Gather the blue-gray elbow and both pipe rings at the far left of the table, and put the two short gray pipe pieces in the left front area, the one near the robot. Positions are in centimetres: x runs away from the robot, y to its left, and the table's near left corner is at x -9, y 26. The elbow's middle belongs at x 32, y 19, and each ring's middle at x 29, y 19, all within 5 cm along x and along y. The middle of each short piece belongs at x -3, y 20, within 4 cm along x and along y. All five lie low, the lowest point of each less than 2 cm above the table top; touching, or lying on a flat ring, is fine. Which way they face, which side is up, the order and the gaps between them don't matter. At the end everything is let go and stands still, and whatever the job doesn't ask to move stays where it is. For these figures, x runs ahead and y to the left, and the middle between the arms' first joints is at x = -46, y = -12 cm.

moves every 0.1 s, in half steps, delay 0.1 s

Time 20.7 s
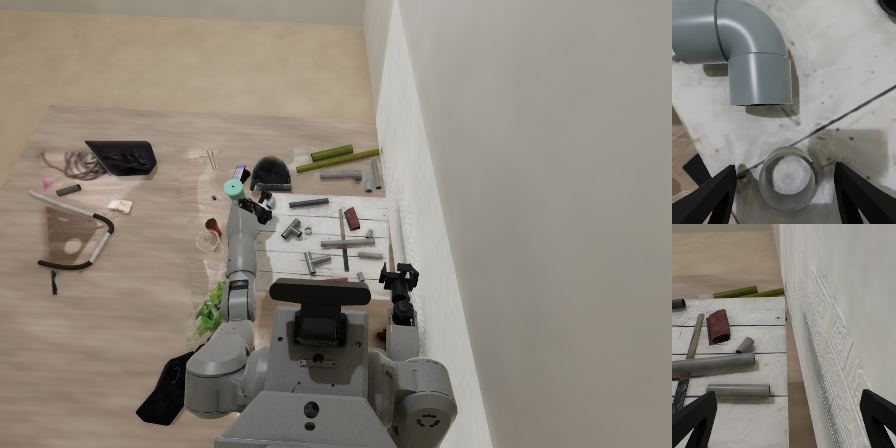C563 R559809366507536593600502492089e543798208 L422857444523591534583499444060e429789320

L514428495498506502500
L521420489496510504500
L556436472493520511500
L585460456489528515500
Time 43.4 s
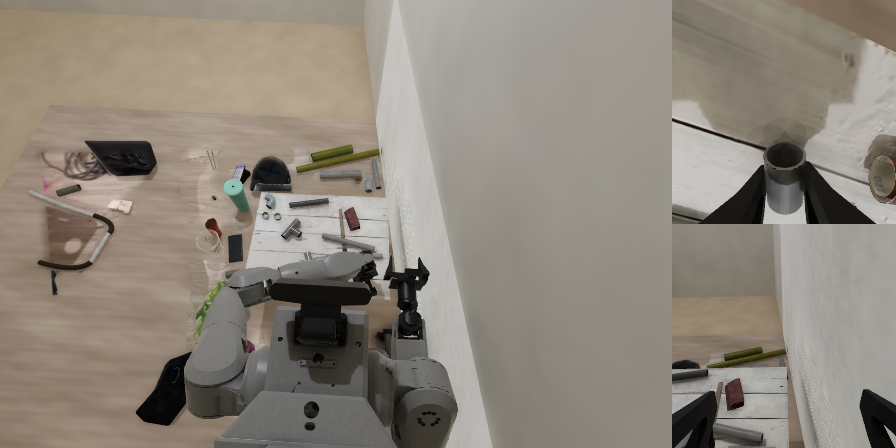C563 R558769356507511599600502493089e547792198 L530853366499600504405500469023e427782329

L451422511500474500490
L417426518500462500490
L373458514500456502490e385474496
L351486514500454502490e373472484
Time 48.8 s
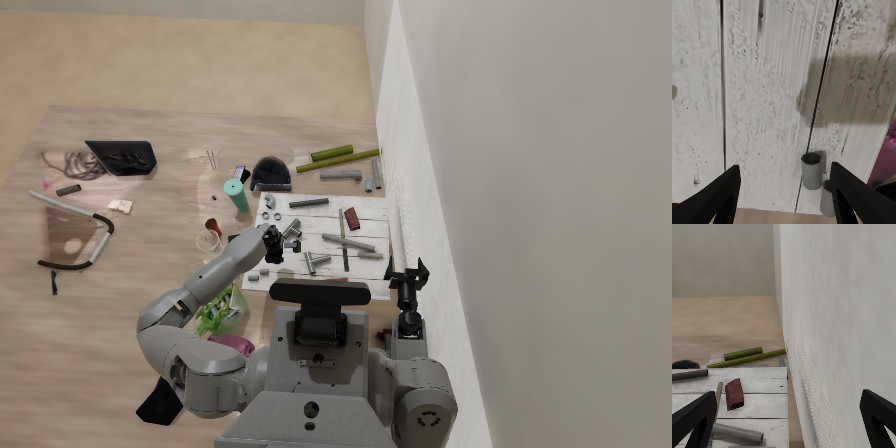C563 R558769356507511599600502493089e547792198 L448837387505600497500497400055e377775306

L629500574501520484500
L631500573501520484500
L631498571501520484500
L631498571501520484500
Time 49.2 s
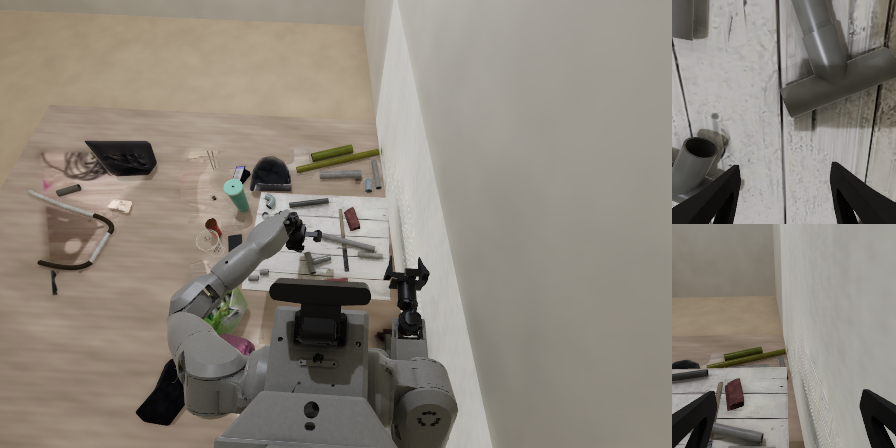C563 R558769356507511599600502493089e547792198 L471839400514599495486497401055e396779318

L629498572501520484500
L614502561499516486500
L604504551499514488500
L574514533499512492500
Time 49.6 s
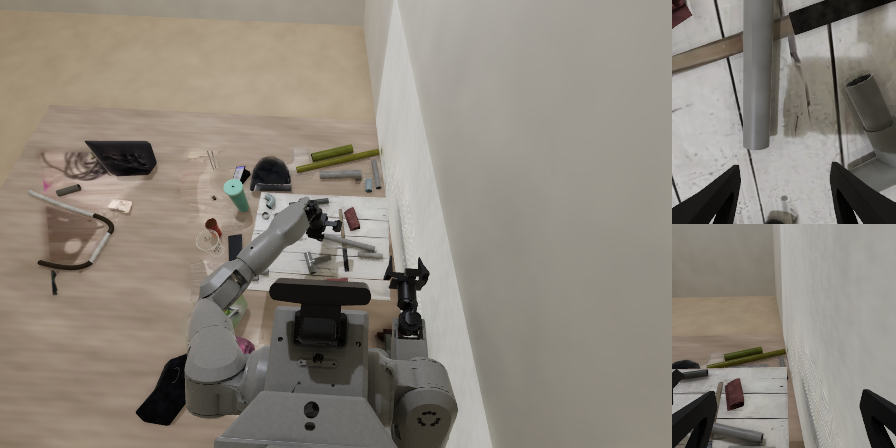C563 R558769356507511599600502493089e547792198 L493841412523597492474498403055e414780328

L549524519500510494500
L524516506500504496500
L506506504
hold
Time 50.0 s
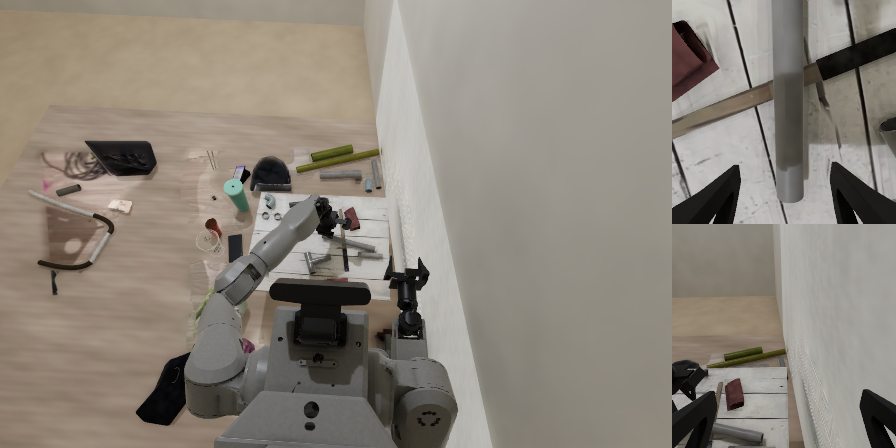C563 R558769356507511599600502493089e547792198 L499844414525596491470499405055e423779331

hold
hold
L504520498
L507540491500496500500
L509552489
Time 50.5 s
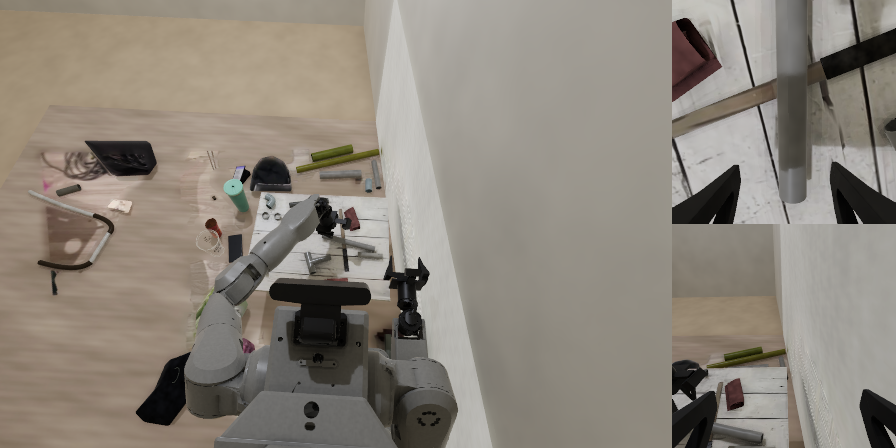C563 R558769356507511599600502493089e547792198 L499845416526596493472501404055e423780331

L515558483
L517548485
L515534491
L510520497
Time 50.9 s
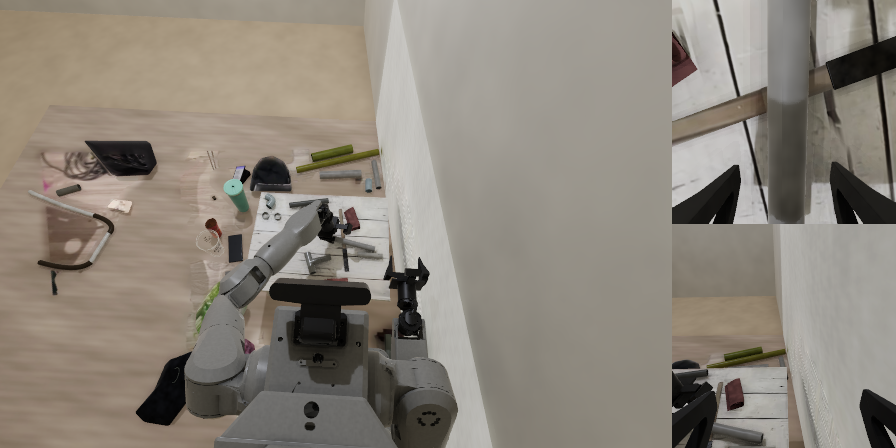C563 R558769356507511599600502493089e547792198 L501855413525596492472499404055e427782329

L506512500
L504506498500502500460
L502504500500502500460
L502502500500502500460
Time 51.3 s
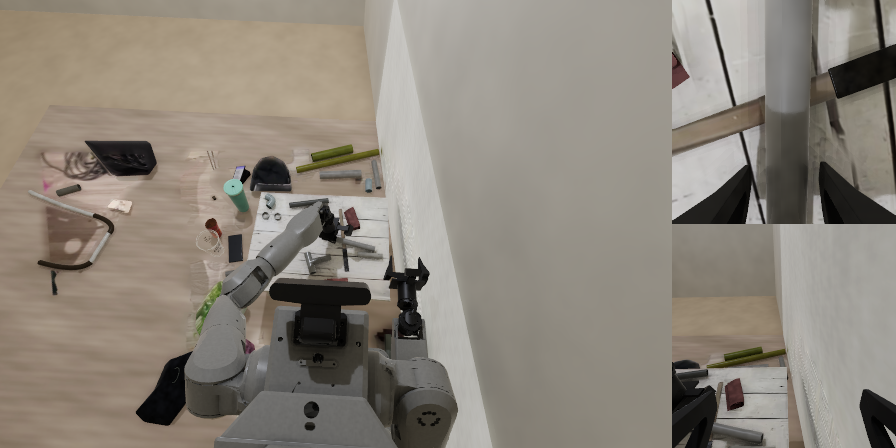C563 R558769356507511599600502493089e547792198 L502856413526596492472499404025e428782329

L502502500502500500476
L502500500502500500476
L500502498500500502476
L500502498
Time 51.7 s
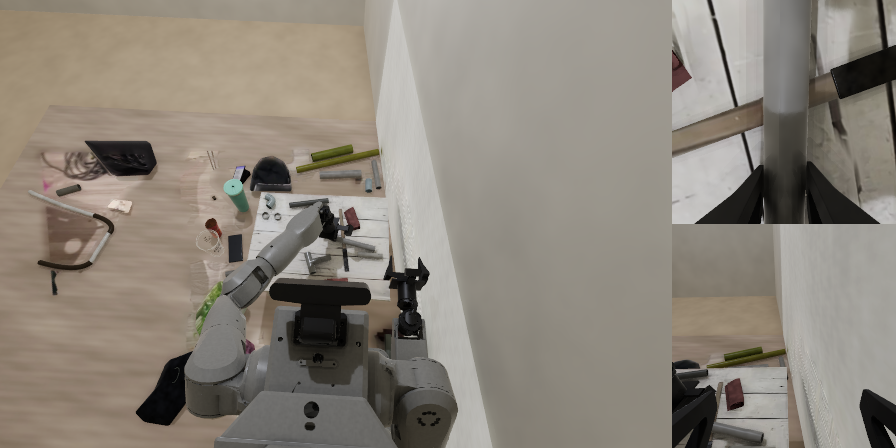C563 R558769356507511599600502493089e547792198 L502856413526596492472500404025e428782329

hold
hold
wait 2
L500498498500498500490
L500494496500494500490
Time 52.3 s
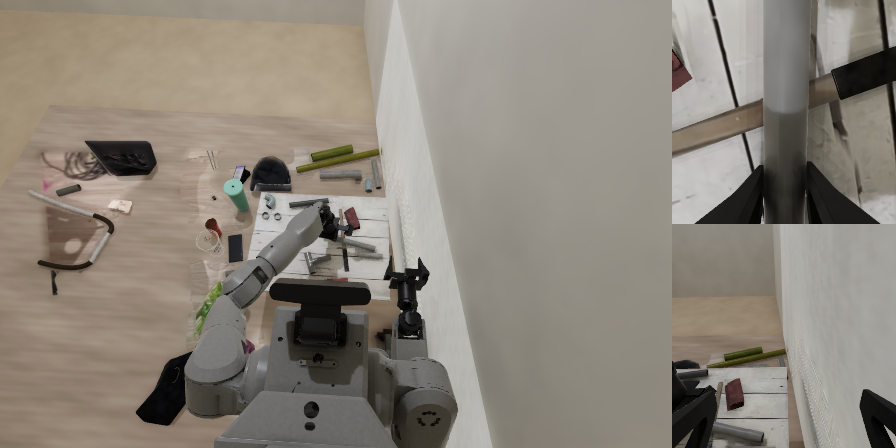C563 R558769356507511599600502493089e547792198 L502856413525596493473500404025e428783328

L495494490500482500490
L495496482500474498490
L489502479500468498490
L486506475498466500490
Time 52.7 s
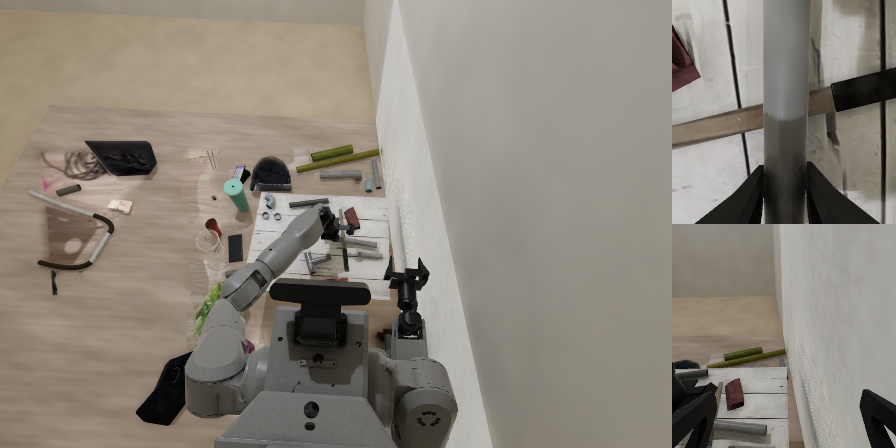C563 R558769356507511599600502493089e547792198 L502855411526596497489500401025e426785325

L492510474498472500490
L499508480498480498490
L499508488500488498490
L500504496
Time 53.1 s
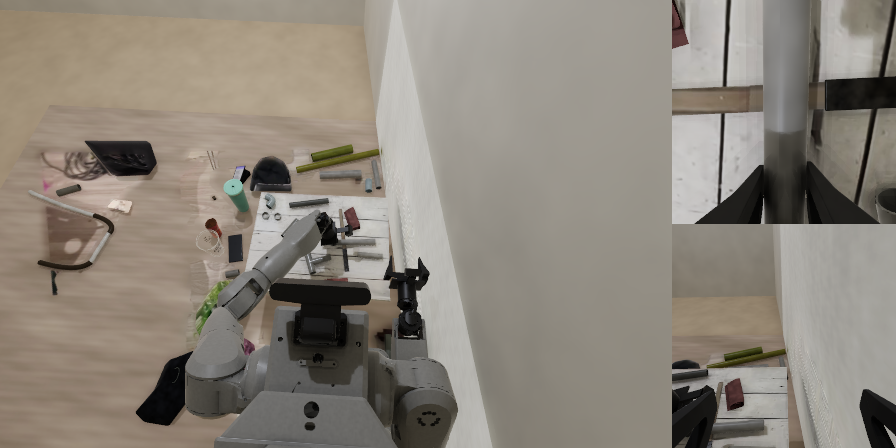C563 R558769356507511599600502493089e547792198 L501856408526596501504499400025e424788320

L500502498500498498522
L500502498500500500522
L500502498500500500519
hold
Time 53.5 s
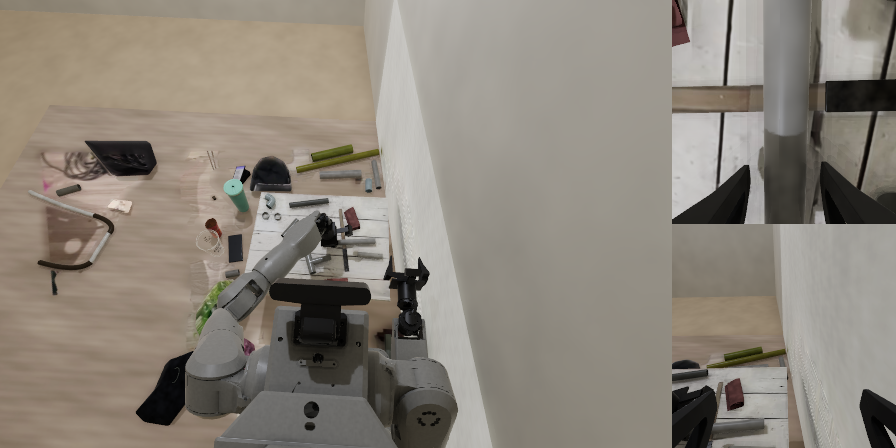C563 R558769356507511599600502493089e547792198 L501856408527596501505500400045e424789320

hold
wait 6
L494474498
L486450499
L476422502
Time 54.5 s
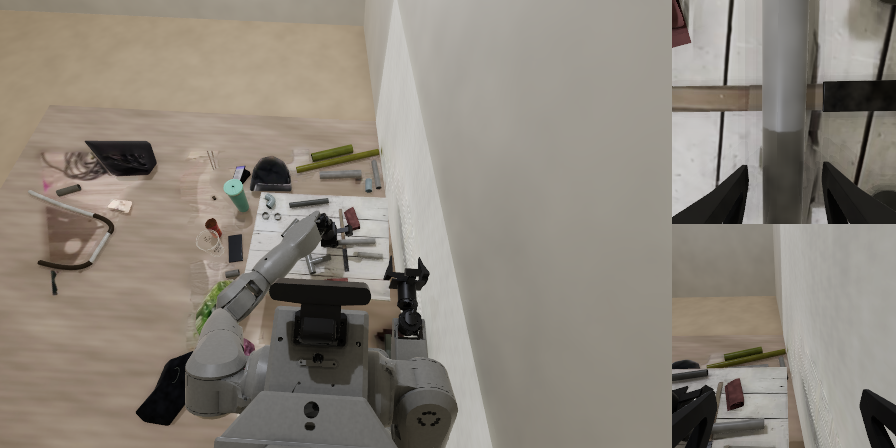C563 R558769356507511599600502493089e547792198 L501853407527596501505500400045e421788320

L468408506
L469412510
L475420514
L485456509e490496503
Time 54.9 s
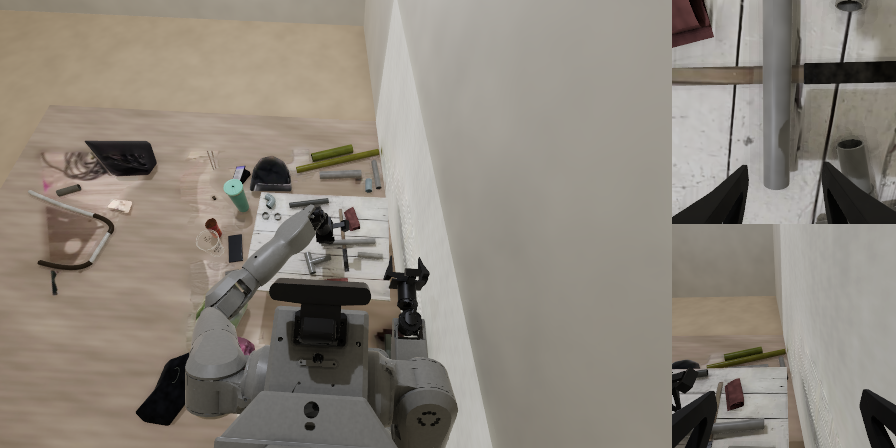C563 R558769356507511599600502493089e547792198 L496837407527596501506499400045e415786321

L492484505e502504496
hold
L507508489
L504506494
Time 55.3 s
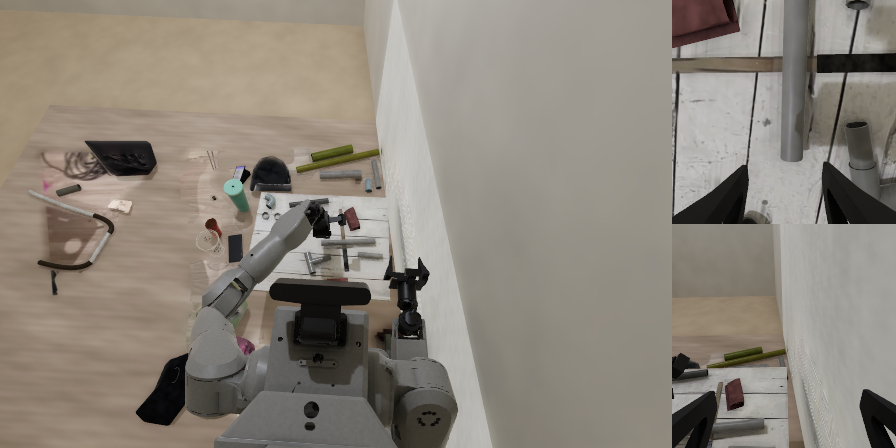C563 R558769356507511599600502493089e547792198 L494834408526596502506501400045e413785321

hold
hold
hold
hold
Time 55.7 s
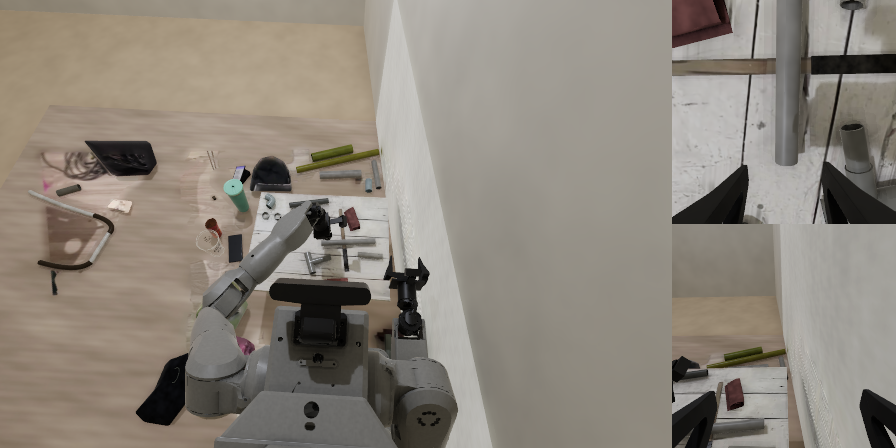C563 R558769356507511599600502493089e547792198 L494835408526596502506500400045e413785321

hold
hold
hold
hold
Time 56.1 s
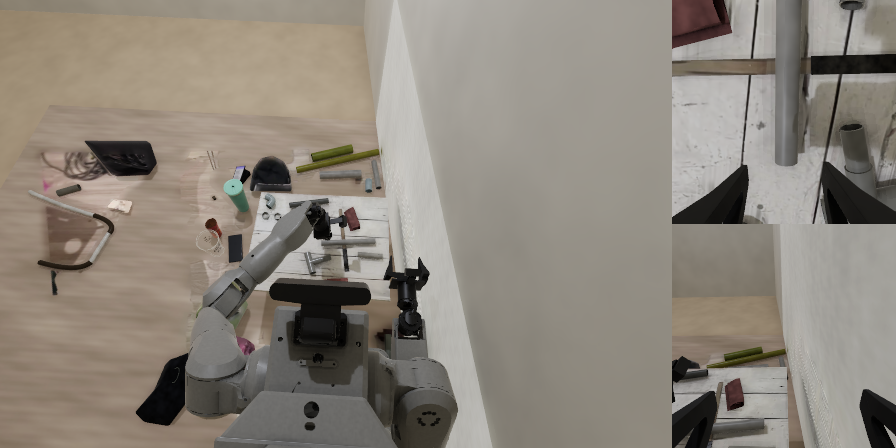C563 R558769356507511599600502493089e547792198 L494835408526596502505500400045e413785321

hold
hold
hold
hold
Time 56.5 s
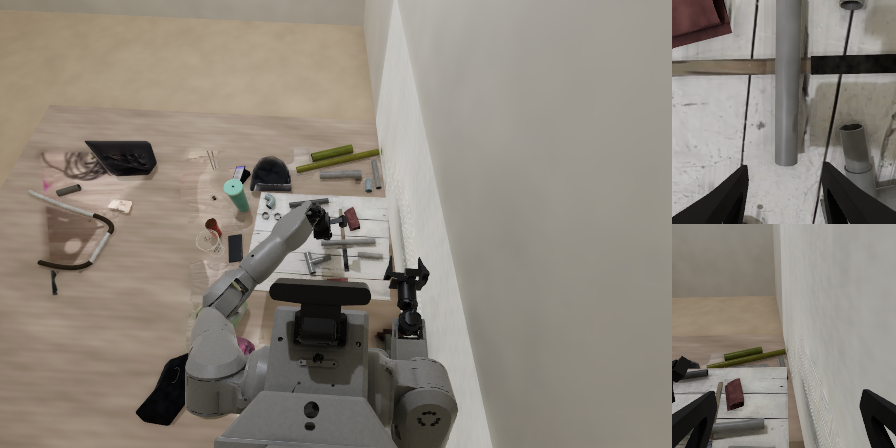C563 R558769356507511599600502493089e547792198 L494835408526596502505500400045e413785321

hold
hold
hold
hold
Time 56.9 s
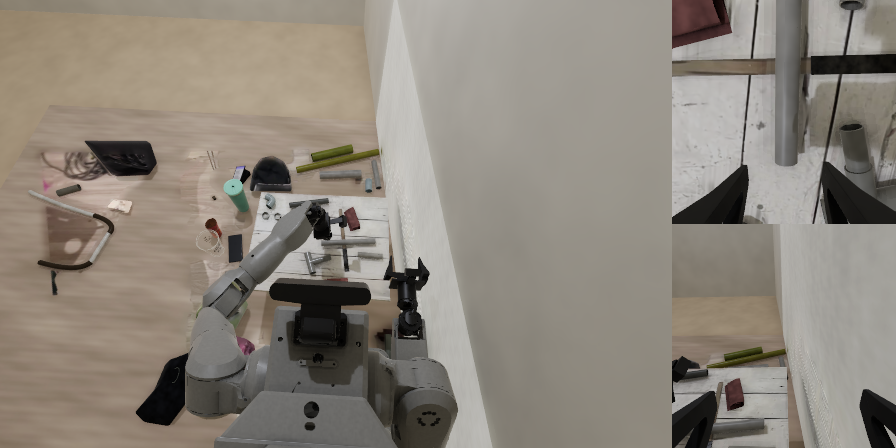C563 R558769356507511599600502493089e547792198 L494835408526596502505500400045e413785321

done
